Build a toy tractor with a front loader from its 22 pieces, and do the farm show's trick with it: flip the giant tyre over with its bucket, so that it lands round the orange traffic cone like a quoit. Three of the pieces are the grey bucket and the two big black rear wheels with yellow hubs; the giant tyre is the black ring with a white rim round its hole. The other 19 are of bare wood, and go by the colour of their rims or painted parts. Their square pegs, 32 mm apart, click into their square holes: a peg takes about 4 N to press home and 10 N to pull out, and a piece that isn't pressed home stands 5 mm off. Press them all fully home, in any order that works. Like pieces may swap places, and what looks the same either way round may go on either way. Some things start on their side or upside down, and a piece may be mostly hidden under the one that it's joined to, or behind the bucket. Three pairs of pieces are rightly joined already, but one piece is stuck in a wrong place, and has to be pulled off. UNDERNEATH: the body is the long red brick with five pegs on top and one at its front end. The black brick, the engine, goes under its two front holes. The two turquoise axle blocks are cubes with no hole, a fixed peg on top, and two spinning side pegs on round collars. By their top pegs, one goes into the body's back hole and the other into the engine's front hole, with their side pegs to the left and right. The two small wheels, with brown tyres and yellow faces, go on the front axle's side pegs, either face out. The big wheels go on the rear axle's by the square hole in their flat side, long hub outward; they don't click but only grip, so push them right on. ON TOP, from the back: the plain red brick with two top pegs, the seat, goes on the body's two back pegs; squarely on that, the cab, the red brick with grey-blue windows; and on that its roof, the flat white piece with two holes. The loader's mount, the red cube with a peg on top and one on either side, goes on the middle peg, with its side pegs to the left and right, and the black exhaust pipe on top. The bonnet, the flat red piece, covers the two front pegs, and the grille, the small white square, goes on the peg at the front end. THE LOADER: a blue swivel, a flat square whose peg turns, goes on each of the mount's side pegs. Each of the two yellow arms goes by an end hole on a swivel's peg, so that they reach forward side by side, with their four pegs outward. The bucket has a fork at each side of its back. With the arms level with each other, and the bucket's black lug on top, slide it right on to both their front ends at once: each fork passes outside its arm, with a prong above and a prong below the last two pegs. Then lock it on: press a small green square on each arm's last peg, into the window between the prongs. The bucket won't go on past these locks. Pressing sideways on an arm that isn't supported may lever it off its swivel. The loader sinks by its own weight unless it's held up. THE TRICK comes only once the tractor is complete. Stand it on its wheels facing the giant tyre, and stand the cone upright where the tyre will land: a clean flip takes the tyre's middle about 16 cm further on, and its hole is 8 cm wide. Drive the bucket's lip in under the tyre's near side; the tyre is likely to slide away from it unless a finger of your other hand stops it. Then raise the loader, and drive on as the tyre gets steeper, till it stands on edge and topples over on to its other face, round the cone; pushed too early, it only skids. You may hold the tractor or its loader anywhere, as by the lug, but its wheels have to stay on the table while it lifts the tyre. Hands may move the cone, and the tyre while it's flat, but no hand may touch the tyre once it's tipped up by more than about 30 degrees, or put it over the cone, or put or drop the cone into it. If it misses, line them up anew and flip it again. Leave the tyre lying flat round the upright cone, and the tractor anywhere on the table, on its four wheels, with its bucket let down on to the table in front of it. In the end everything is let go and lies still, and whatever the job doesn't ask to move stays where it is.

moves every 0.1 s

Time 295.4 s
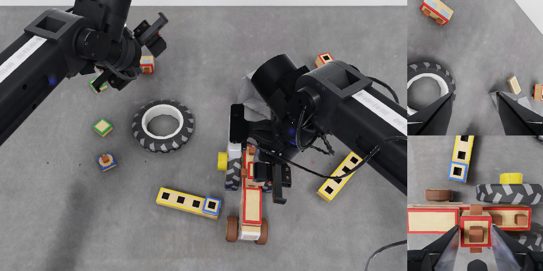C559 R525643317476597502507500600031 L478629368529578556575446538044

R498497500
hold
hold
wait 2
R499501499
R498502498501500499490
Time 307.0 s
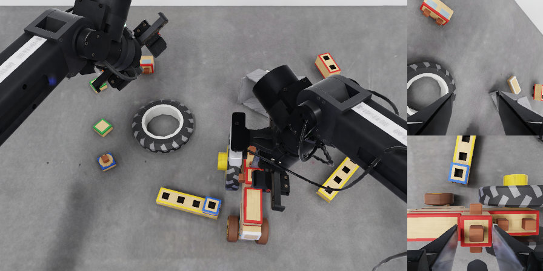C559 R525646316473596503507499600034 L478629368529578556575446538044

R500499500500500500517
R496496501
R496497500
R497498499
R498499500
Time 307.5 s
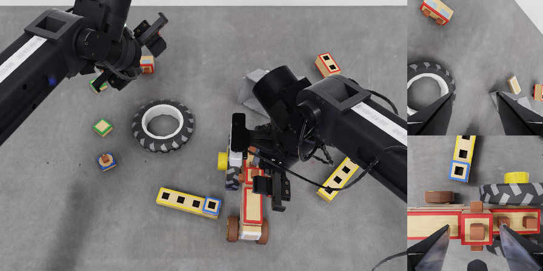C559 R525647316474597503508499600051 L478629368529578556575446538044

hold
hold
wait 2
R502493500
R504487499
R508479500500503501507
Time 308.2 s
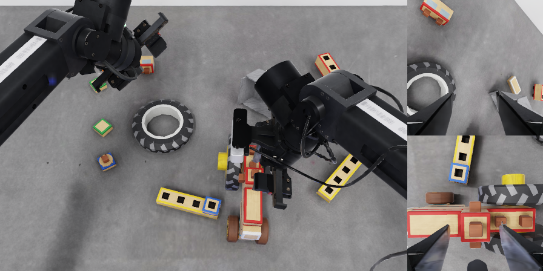C559 R526643316473596504508499600052 L478629368529578556575446538044

R512475501501505502507
R519481511502511503500
R525489520502515504500
R520496518502512503500
R518499519502511504500
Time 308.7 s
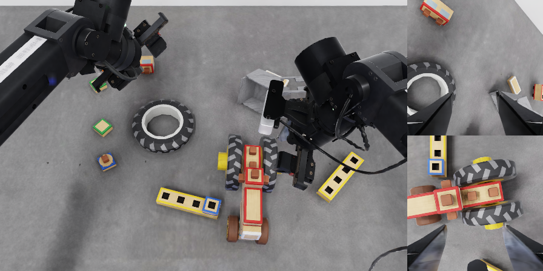C559 R534637323470595512525496597057 L478629368529578556575446538044

R520502523503511505500
R523503526503512504500
R521504527503512504500
R522506528503512505500
R523508530503512505500
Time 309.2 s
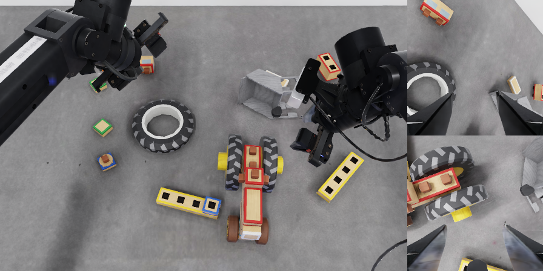C559 R545638334466592522543494590057 L478629368529578556575446538044

R514505519502507503500
R513506519502507503500
R517508524503509504500
R524511530503512504500
R514507519502507502500
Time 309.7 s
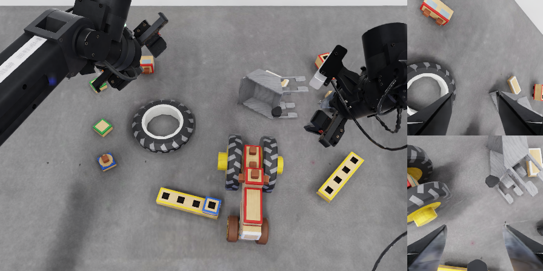C559 R555641346466588532558493581057 L478629368529578556575446538044

R513507520502507503500
R517508525503509504500
R523511531504511504500
R514506521503507502500
R513506521503507503500
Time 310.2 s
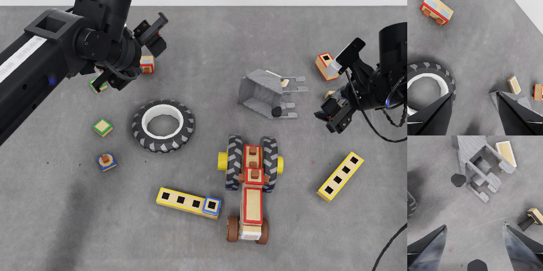C559 R563646355466586539569494573057 L478629368529578556575446538044

R516508526503509504500
R522512532504511504500
R514508521503507502500
R513507522503507503500
R516509527504508504500
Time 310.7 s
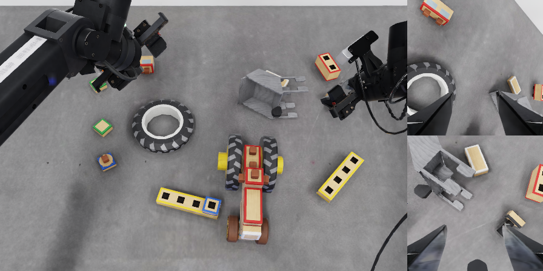C559 R570649366467582547577494563057 L478629368529578556575446538044

R522514532504511504500
R514508521503507502500
R512508522504507502500
R514511528504509503500
R518515532504511504500
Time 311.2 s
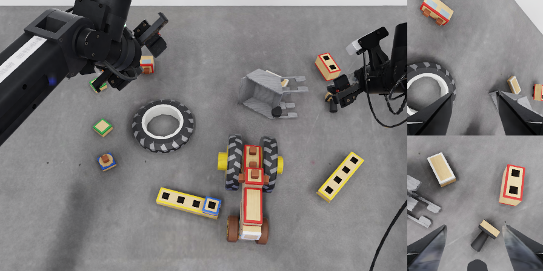C559 R578655379470577556586496550057 L478629368529578556575446538044

R514510521503508503500
R510509519503507502500
R508510521504507502500
R509512520503507502500
R509510517503507502500
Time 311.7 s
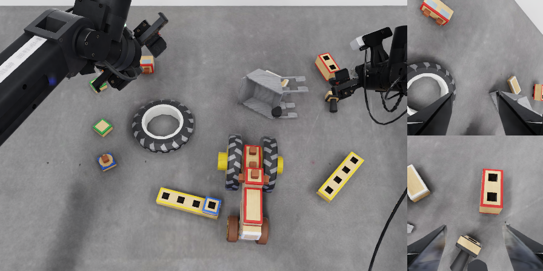C559 R582660387473574562591499542057 L478629368529578556575446538044

R508508515503506501500
R506506511502505500500
R504506508501504500500
R503506508501503500500
R502507508
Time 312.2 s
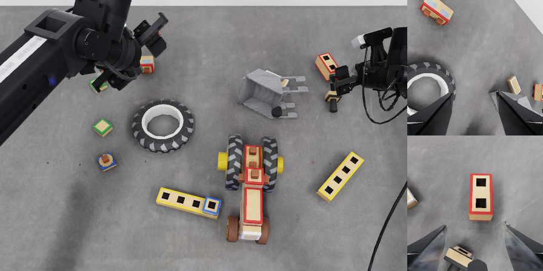C559 R584662391475571566593500536057 L478629368529578556575446538044

R502508508501503499500
R501508508501503499500
R501507507
R502505504
R502503503
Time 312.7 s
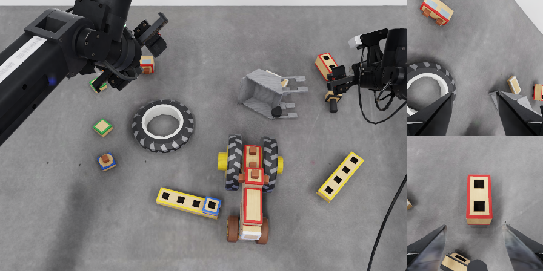C559 R584664393476571567594500534057 L478629368529578556575446538044

R502502503
R502503502
R502503502
R501503501
R500502501
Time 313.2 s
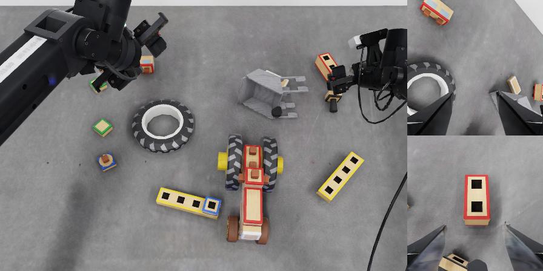C559 R584665394477571567594499533057 L478629368529578556575446538044

hold
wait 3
R498504507
R497508512
R496509509
R497508507
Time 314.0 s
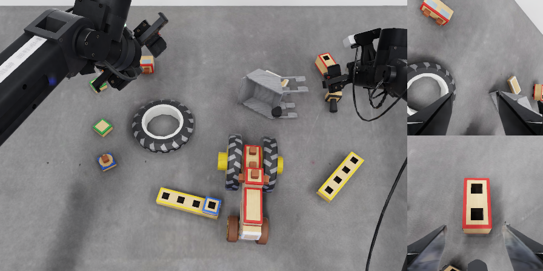C559 R583668397477571567594499533057 L478629368529578556575446538044

R498506508
R498506507
R498506505
R498505505
R499505505
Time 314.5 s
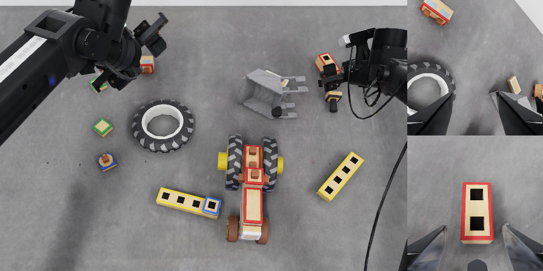C559 R582670400477571567594499533057 L478629368529578556575446538044

R499505505
R499504503
R499502501500500501460
R500501501500500501460
R500500500500500500460
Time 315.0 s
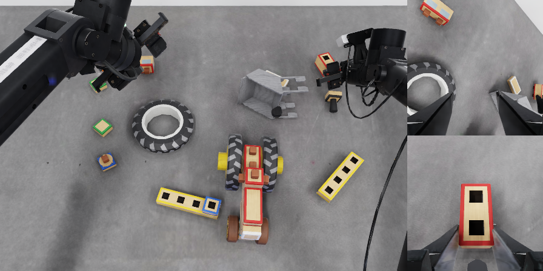C559 R582672402477571567594499533031 L478629368529578556575446538044

R500500500500500500470
R500501500500500500470
R500501499500500500470
hold
hold
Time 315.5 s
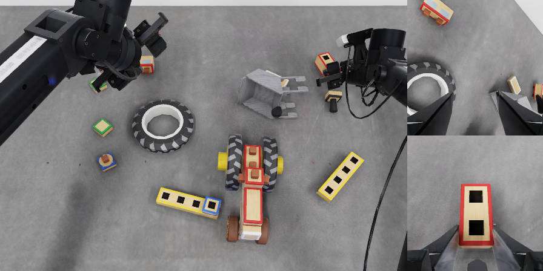C559 R582672402477570567594499533031 L478629368529578556575446538044

hold
hold
R500493499 L501500497506503497509
R500485499 L503500495512505494509
R494473496500501503490 L505496494516506492505
R489462495501502506490 L507493495518506492500
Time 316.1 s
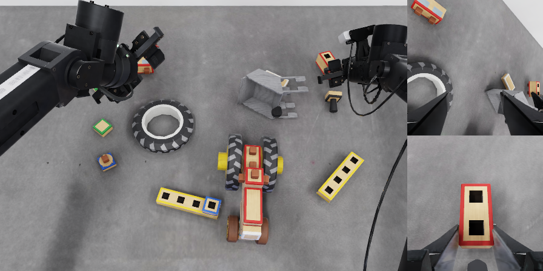C559 R581667400477571566595501532031 L478632365536569563572437528053

R488466496502501506490 L506493497514505494500
R483472492501502509490 L506493497512505495500
R478474488500503512490 L506495494512505495500
R474471488500503513490 L506495493513505495500
R472471487500503514490 L508494493514505495500
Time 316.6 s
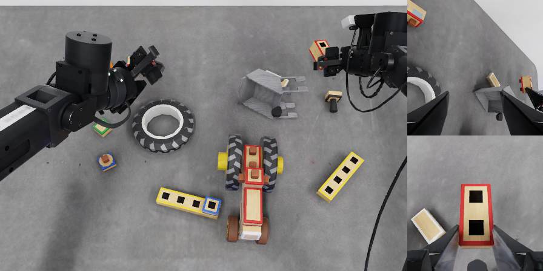C559 R572654396469567568595516527031 L480632362545554571568428512053

R471474485500503515490 L509494492514505495500
R472476486500503514490 L508494492513505495500
R471475487500502514490 L507493493514506495500
R470475486499503514490 L507493492514506495500
R471477486499502514490 L507493492513505495500
